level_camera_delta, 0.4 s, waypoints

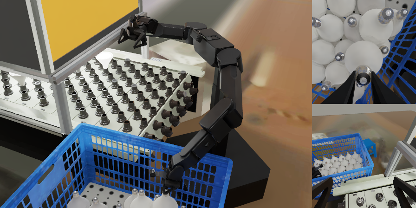R -143 678 1521, -55 33 -77, -81 0 58, 98. L 42 1176 1021, -31 95 -4, -7 2 100, 24. Camera 1156, 0 56 83, 100 0 0

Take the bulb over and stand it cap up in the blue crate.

R500500500500500500502 L505515498500499498493
